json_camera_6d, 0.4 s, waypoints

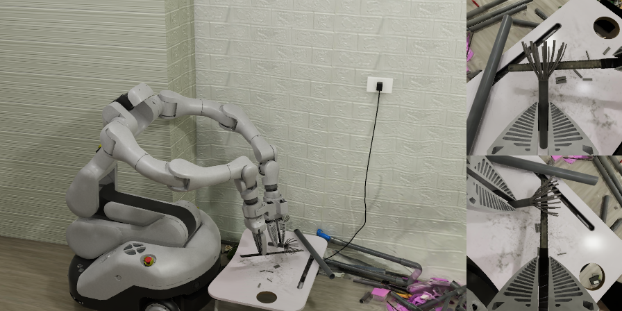R 119 395 2569, 19 89 42, 46 29 -84, 16. L 198 384 2705, 13 98 12, -89 18 -43, 16. Camera 1462, 0 -92 -38
{"right": {"position": [0.119, 0.395, 2.569], "rotation": [0.865, -0.354, 0.355, 0.463, 0.291, -0.837], "gripper": 0.016}, "left": {"position": [0.198, 0.384, 2.705], "rotation": [0.441, 0.052, -0.896, -0.887, 0.175, -0.427], "gripper": 0.016}}

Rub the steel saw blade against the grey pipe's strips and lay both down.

{"right": {"position": [0.119, 0.394, 2.569], "rotation": [0.865, -0.353, 0.357, 0.464, 0.291, -0.837], "gripper": 0.010}, "left": {"position": [0.189, 0.385, 2.700], "rotation": [0.447, 0.048, -0.893, -0.884, 0.173, -0.433], "gripper": 0.000}}
